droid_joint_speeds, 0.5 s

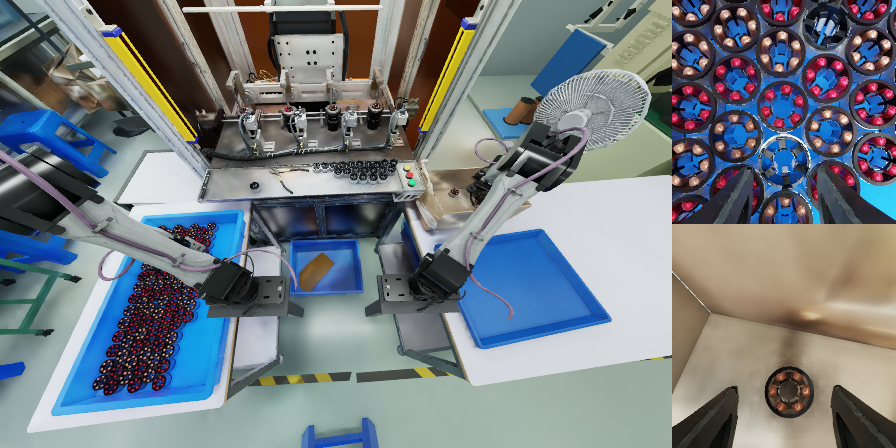R joints -42 145 83 10 16 19, 378 -631 -72, 26 -60 -76, -92 -40 1, 52. L joints 64 119 24 36 2 1, 137 507 -78, 25 44 -86, 89 -46 2, 35. Camera -87 0 565, 47 -1 -88, -2 -100 1

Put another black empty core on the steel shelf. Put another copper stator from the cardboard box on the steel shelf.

[0.00, 0.00, 0.00, 0.00, 0.00, 0.00, 0.43, 0.01, 0.00, 0.00, 0.00, 0.00, 0.00, 0.62]
